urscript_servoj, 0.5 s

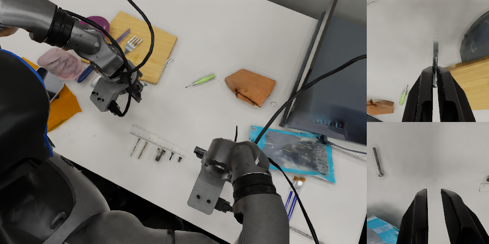R joints -68 -69 71 -6 -40 -56 52, 221 -171 56, 2 1 -100, -22 98 0, 14. L joints -108 53 -122 -7 30 -21 -31, 279 89 53, 22 -10 -97, 19 98 -6, 4. Camera 68 -202 756, 28 21 -94, 60 -80 0
servoj([-1.1848, -1.2077, 1.2417, -0.1008, -0.7026, -0.9783, 0.9005]) # right
rq_move(211) # right
servoj([-1.8921, 0.9253, -2.1345, -0.1219, 0.5254, -0.3658, -0.5354]) # left
rq_move(243) # left

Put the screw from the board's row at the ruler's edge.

servoj([-1.1586, -1.2565, 1.2161, -0.0454, -0.8300, -1.0636, 0.7629]) # right
rq_move(183) # right
servoj([-1.8218, 0.9283, -2.0476, -0.3664, 0.4389, -0.0811, -0.7545]) # left
rq_move(255) # left
